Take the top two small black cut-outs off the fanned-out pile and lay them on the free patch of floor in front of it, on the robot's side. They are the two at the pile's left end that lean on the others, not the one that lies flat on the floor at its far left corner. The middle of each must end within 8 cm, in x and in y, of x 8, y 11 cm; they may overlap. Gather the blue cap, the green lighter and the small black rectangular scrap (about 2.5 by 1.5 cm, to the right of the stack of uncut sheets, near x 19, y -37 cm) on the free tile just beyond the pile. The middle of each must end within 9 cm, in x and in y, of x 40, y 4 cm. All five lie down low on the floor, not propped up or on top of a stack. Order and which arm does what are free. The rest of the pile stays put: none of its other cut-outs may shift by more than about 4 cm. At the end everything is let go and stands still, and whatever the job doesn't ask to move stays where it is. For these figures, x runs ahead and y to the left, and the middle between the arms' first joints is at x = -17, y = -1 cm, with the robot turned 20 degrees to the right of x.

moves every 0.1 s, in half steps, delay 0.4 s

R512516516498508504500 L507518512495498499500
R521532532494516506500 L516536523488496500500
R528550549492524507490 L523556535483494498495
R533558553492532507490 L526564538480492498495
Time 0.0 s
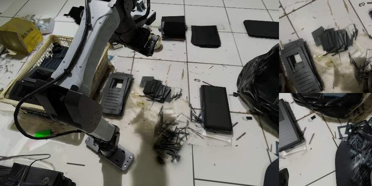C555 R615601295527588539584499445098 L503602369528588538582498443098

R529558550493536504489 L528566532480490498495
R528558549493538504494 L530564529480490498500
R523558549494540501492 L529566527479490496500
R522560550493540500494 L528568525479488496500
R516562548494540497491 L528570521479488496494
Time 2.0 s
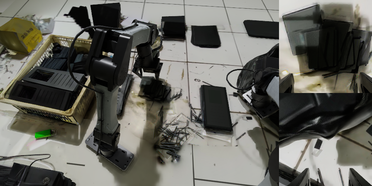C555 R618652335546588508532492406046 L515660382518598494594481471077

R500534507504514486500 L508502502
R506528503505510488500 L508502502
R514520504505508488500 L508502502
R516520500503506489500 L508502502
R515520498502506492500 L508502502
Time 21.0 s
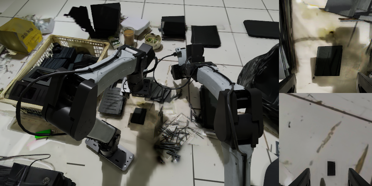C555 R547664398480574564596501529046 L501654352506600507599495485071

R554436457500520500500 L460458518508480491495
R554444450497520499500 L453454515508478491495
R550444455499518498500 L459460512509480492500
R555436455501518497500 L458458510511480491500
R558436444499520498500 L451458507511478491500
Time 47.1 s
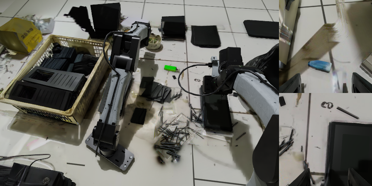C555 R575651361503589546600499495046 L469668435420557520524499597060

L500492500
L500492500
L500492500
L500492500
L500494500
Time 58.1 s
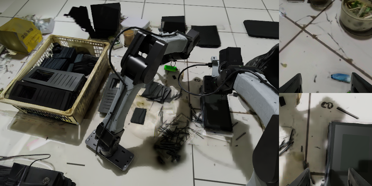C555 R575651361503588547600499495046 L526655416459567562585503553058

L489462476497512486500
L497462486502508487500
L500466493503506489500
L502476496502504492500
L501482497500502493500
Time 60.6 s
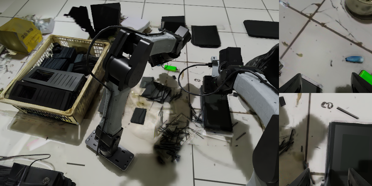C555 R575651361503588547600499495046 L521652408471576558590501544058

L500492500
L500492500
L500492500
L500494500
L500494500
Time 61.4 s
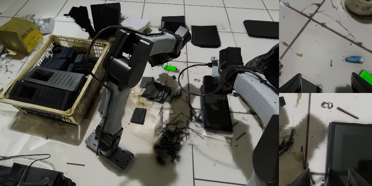C555 R575651361503588547600499495046 L521652408471576558590501544058

done
